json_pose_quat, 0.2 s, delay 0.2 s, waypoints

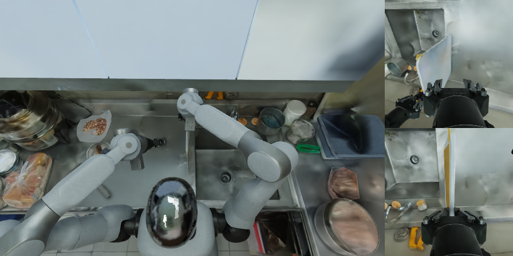R 481 -34 387, 36 6 -93, 0 100 7, 12. L 338 91 419, 47 -27 -84, 0 95 -30, 58. Camera -97 -39 1279, 52 -2 -86, -1 -100 2
{"right": {"position": [0.481, -0.034, 0.387], "rotation": [0.181, 0.008, 0.983, 0.032], "gripper": 0.012}, "left": {"position": [0.338, 0.091, 0.419], "rotation": [0.237, -0.037, 0.959, -0.148], "gripper": 0.058}}

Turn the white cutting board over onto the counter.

{"right": {"position": [0.478, 0.041, 0.376], "rotation": [0.174, 0.004, 0.984, 0.026], "gripper": 0.017}, "left": {"position": [0.339, 0.092, 0.419], "rotation": [0.239, -0.038, 0.959, -0.146], "gripper": 0.060}}
